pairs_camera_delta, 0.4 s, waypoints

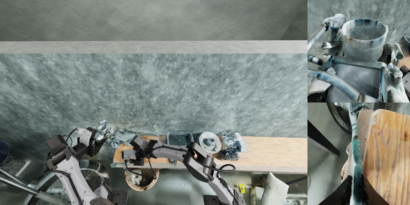R -137 369 812, -56 61 56, -15 -74 66, 14. L -284 190 681, 43 -23 88, 89 29 -36, 54. Camera 869, -2 -69 -73

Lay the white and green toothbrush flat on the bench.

R: position x=-6 y=-37 z=+27 rotation rx=-0.6 ry=+6.2 rz=+4.7 grip=-14 | L: position x=+0 y=+0 z=+0 rotation rx=-0.1 ry=-0.1 rz=+0.0 grip=-40
